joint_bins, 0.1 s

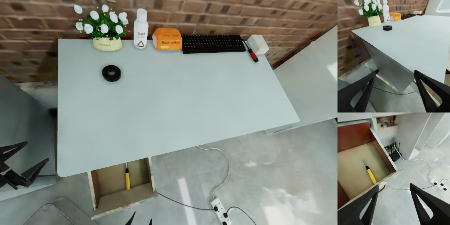R joints 23 -11 4 122 0 -42 7, 467 -190 -127, 81 17 -57, 24 -97 6, 73. L joints -26 3 5 -140 4 46 1, 444 256 32, 93 2 -37, 2 -100 -1, 89. Torso joints -520. Camera 589 -30 604, 42 4 -90, 57 -79 23

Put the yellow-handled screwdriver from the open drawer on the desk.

120 124 134 123 129 118 133 186 128 128 128 128 128 128 128 253 128
